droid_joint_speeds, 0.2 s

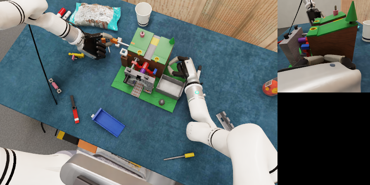R joints 62 -110 -5 -51 -47 52 56, 478 -29 91, -4 97 -24, 99 0 -13, 0, tips -4 84 121, -1 110 126, -9 86 77, -27 86 72, -46 90 69. L joints -62 -83 10 -34 162 50 111, 490 225 106, 62 -79 0, 0 0 -100, 21, tips -2 73 133, 0 119 140, 10 86 85, 28 87 81, 46 93 78. Camera 132 -46 767, 28 11 -95, 39 -92 0

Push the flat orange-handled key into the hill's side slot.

[0.05, -0.06, 0.03, 0.05, 0.06, -0.02, -0.06, 1.00, 0.000, 0.000, 0.000, 0.000, 0.000, 0.000, 0.000, 0.000, 0.000, 0.000, 0.000, 0.000, 0.000, 0.000, 0.000, 0.00, 0.00, 0.00, 0.00, 0.00, 0.00, 0.00, 1.00, 0.000, 0.000, 0.000, 0.000, 0.000, 0.000, 0.000, 0.000, 0.000, 0.000, 0.000, 0.000, 0.000, 0.000, 0.000]
